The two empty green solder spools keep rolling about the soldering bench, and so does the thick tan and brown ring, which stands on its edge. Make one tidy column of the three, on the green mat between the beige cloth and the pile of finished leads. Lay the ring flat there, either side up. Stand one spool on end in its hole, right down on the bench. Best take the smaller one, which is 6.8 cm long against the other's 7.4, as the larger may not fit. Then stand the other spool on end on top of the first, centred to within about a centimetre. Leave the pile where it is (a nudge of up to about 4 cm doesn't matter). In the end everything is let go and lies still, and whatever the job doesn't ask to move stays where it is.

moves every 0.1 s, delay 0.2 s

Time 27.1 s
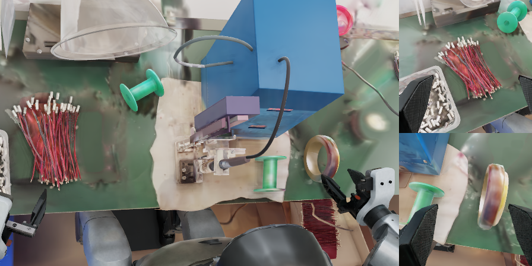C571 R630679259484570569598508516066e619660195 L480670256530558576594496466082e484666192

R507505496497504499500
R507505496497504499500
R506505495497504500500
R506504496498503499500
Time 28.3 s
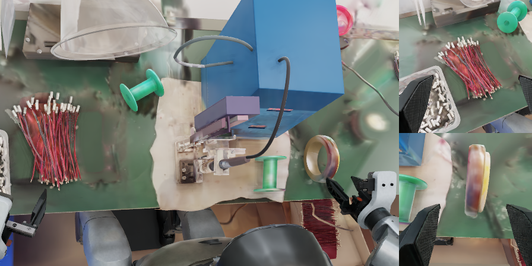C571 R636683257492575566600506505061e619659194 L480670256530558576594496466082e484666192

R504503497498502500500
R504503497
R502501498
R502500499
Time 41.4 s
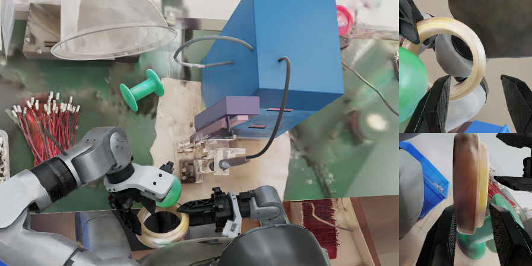C571 R550697238403519488478429567029e605677207 L535688235545548425444449434046e479650243

R497499500495501503490 L499499492498505505500
R498499501495501503490 L500499491497505504500
R499500501496501502490 L500500495498503503500
R499500500497501501490 L500499497498502503500
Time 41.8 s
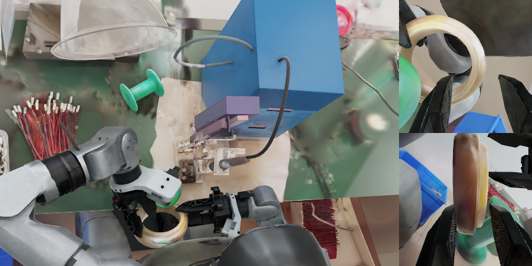C571 R549696238402514488482432571029e605678208 L534688233536550421443445439043e481648247

R499500500497501501490 L500499496498502503500e505493507
R498500500496501502490 L500499496498503503500e506491508
R497499500496501503490 L500499494497503503500
R498500500496501502490 L500500493496502503500
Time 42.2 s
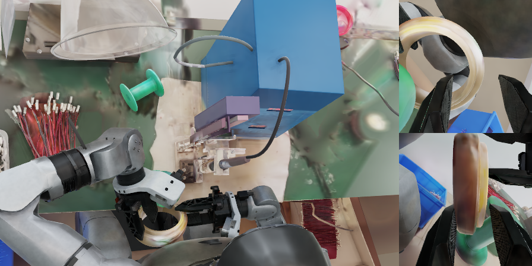C571 R549696238401511489484434573029e605678208 L535687232532550420443443441043e482647249

R498500500496501502490 L500500495497501503500
R498500500496500502490 L500500496497501503500
R498500500496501502490 L500500496497501503500
R499501499496500502490 L500500497497501502500e505494506
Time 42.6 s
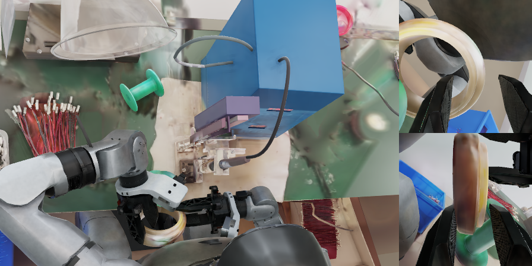C571 R548695238401508490487436576029e605678208 L535687230529548417443439445043e484646251

R499501500497501501490 L500500498498500502500e504492506
R499501499497500501490 L500500497498500502500
L500501497498500502460
L500501499499500501460
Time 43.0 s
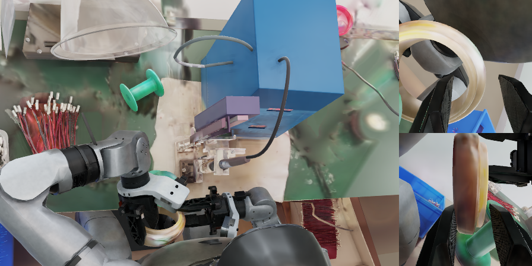C571 R547695238401505490489438578029e604678208 L535687229526547416444436447043e485644252

R500502500 L500501500499500501472
R500502500 L500500500499500500486
L500500500500500500486
L500500500500500500486
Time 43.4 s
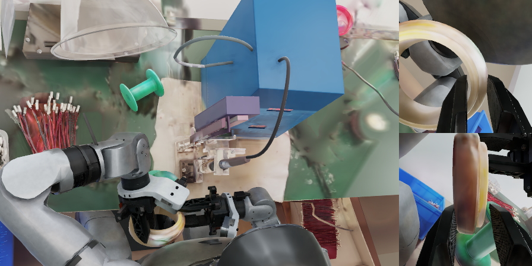C571 R547694238401504490490439579029e604678208 L535687229526546415444435448016e485644253

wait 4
R500501500500500499522
R500501500500500500522
R500500500500500500518
hold
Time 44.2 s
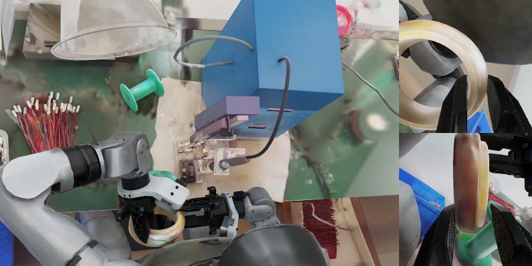C571 R547695238401505490489440579039e604678208 L535687229526546415445435448016e485644253

hold
hold
hold
R505499500501500499500 L494501500
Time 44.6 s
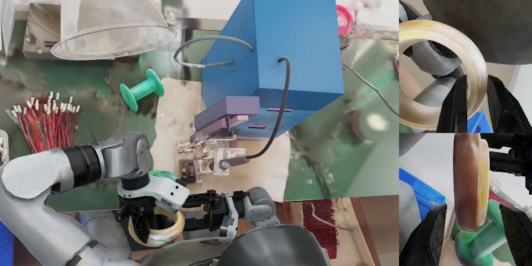C571 R547695238401505490489440579049e604678208 L535687229526546415445435448016e485644252

R511499500 L488503500
R515499501500500498500 L484505500
R516498502500501498500 L482506499
R515498502 L482505500
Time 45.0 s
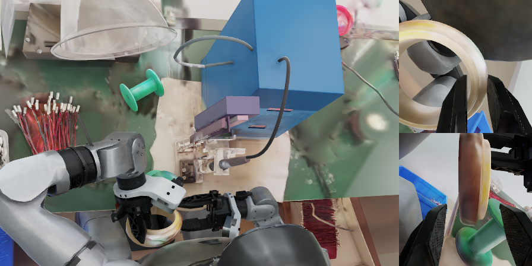C571 R549695238401506489487439578049e606677208 L533687229527545415444435448016e483644251

R516497503500501497500 L482506501502500502490
R517498503500501496500 L482507501503500502490e493490494
R518498503500501495500 L482507501504500502490e494488494
R518498503499502496500 L482507501504500502490
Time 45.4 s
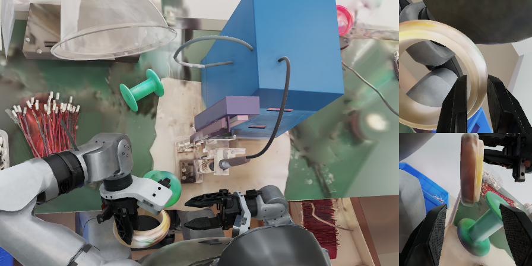C571 R554694238401510488485439578049e610675208 L527689228526546415445435448016e480643248

R514498503499502497500 L486506500503500502490
R514498504500502496500 L488507503506500503490
R516498504500502495500 L489508504509500505490
R519498504500501494500 L488509505512500506490
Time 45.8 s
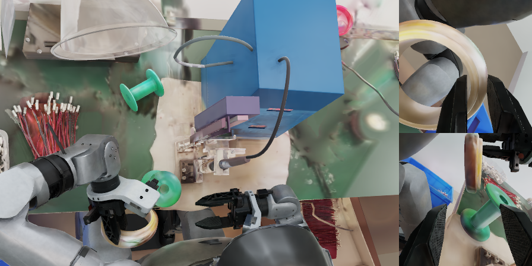C571 R559694239402515489482440578049e614672208 L522690228526550417446437445016e478639246

R515498504500502496500 L491507503510500505490
R513498504500502496500 L490508505513500506490
R513498503500502496500 L489510508516500507490e497486495
R511499503500501496500 L491509506513500506490e498488496
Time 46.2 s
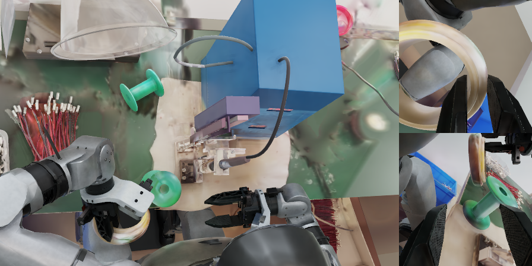C571 R564694239403521489478441578049e617670209 L519692230523560424449441437016e477637244

R507499503 L491510506513500506490
R503499503 L491511507515498507490
R503499503 L492508508514498506490
R503500503 L496507510512498505490
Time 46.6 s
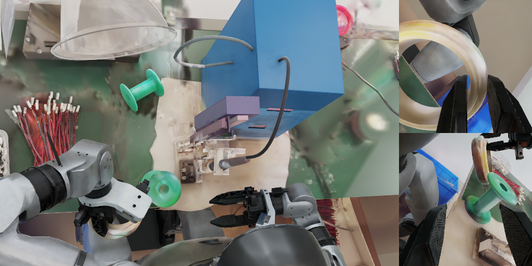C571 R566693239404524489476441577049e619668208 L516695233519574435454448428016e476633242

R503500503 L498507514512497503490
R503500502 L499507518514495503490
R502500501 L499505513510496502490
L501505513509496502490
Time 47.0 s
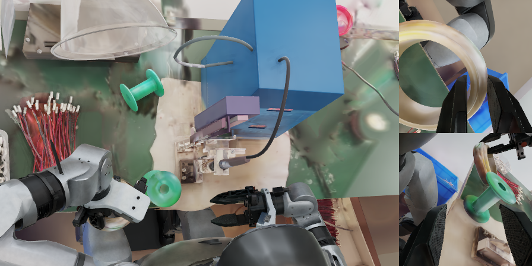C571 R567693240404524489477441577049e619668208 L515697236517583447459457420016e475632241

L502505516510496502490
L504505519512495502490
L504504519511495501490
L504504518511494501490
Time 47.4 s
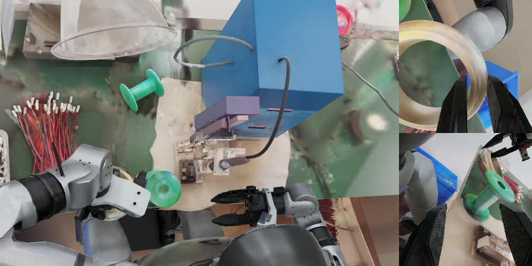C571 R567693240404524490477441578049e619668208 L515698241517589457464465414016e475631240

L505505518510494501490
L505505518511493501490
L505505518510494501490
L504506516509493500490
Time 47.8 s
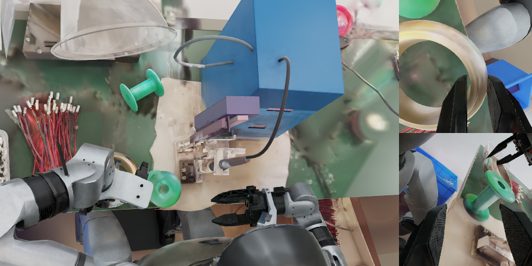C571 R567693240404524490477441578049e619668208 L517700247518593469470476408016e476631241

L504507514508493500490
L503507514507492500490
L503506513506493500490
L502506512506493500490
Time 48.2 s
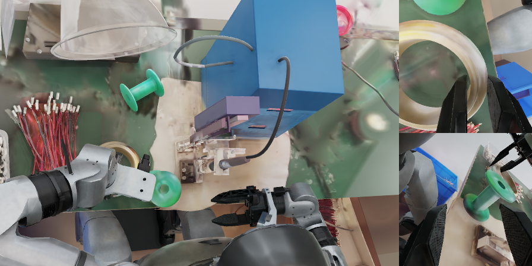C571 R567693240404524490477441578049e619668208 L518701252520596479476484404016e476632242

L501505511505494500490
L501505510505495500490
L502505510504495500490
L501506509504495500490
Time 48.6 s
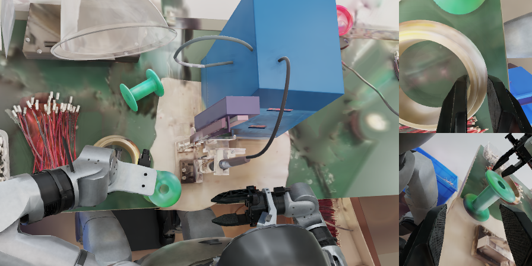C571 R567693240404524490477441578049e619668208 L519703254522597486483489402016e477634243

L501505509504495500490
L500504508503495500490
L500504508503496500490
L500504507503496500490
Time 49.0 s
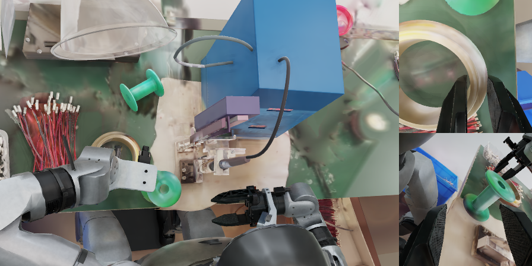C571 R567693240404524490477441578049e619668208 L520705256523597490487493401016e477635244

L500504507503497500490
L500503507503497500490
L500503507503497500490
L500503507503497500490
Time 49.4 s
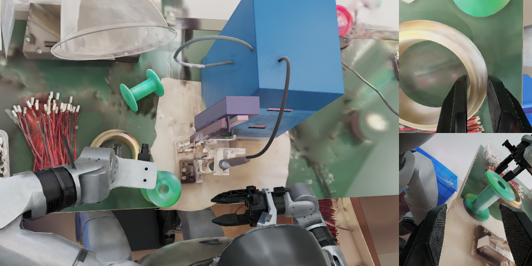C571 R567693240404524490477441578049e619668208 L521706258524597492491494401016e477636244

L500503507503497501490
L500503507503497501490
L500503506503496500490
L499503506503496500490
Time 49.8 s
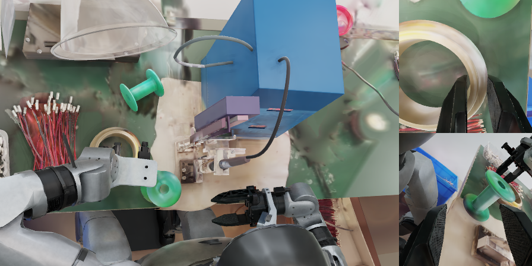C571 R567693240404524490477441578049e619668208 L521707259524597495493496400016e477637245

L500503507503496500490
L499502507503497501490
L499502505
L498501504
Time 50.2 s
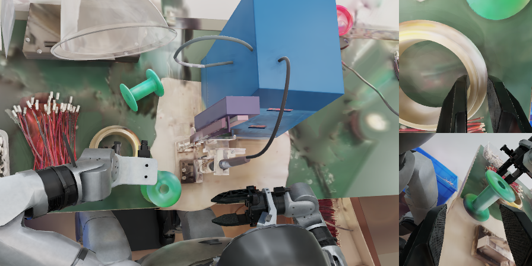C571 R567693240404524490477441578049e619668208 L522708260525597497497498400016e477637245

L499501504
L499500504
L498500504
L498500503
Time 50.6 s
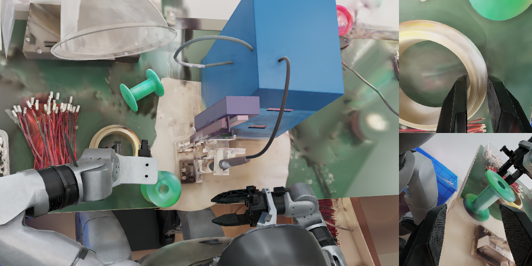C571 R567693240404524490477441578049e619668208 L522708260524597498497499400016e478638245

L499500502
hold
hold
hold
hold
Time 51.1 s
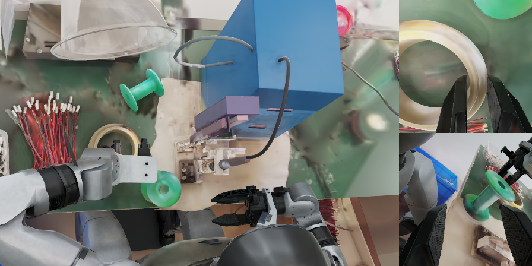C571 R567693240404524490477441578049e619668208 L521708261524597499498500400016e478638245

L501502499
L503504498
L505506497
L506506497
L504505497
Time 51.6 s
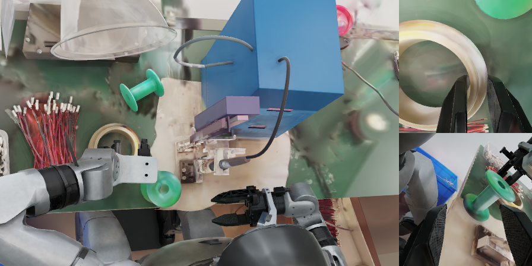C571 R567693240404524490477441578049e619668208 L522709261524597500498500400016e478638246

L502504498499500501490
L501502498499500501504
L501501498
L501500499499500500490
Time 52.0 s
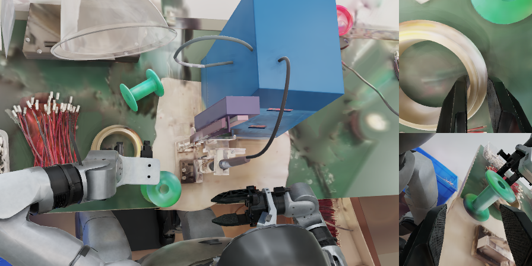C571 R567693240404524490477441578049e619668208 L523710260523597500498500400016e479640247

hold
L501500499499500499504
L501500499500500499524
L501500499500500500523
